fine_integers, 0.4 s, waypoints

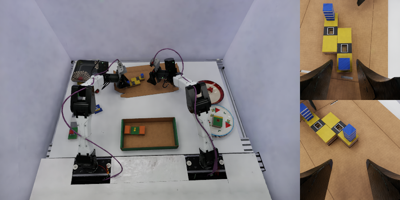R 559 -23 55, 42 81 -41, 88 -47 -5, 59. L 528 129 50, 25 -88 -40, -96 -28 0, 42. Camera -158 4 953, 51 -2 -86, -3 -100 1
55887,-2282,5525,-19345,-11108,-12118,5884,52753,12881,4951,17494,-13107,11437,4194

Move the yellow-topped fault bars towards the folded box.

57282,-2110,8481,-18873,-11112,-13029,5877,52696,12894,4964,17526,-13121,11453,4202
